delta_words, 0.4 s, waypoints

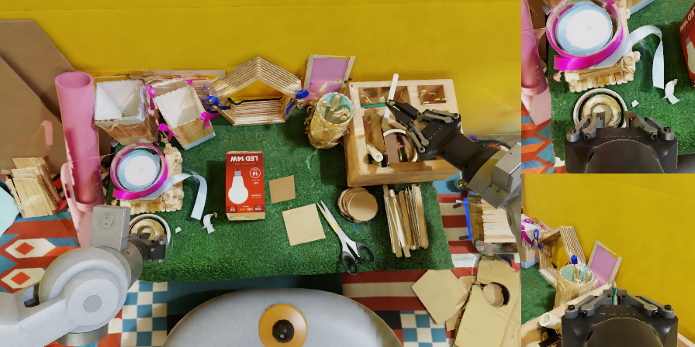R 239 629 290, -59 36 73, 70 -23 68, 7. L -203 747 64, 2 96 29, 100 1 -8, 30. Camera 776, 0 97 25, 100 0 0

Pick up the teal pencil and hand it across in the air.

R right 2 up 29 near 12 tipaway 0 close 7 L up 26 near 7 tipaway 0 open 1
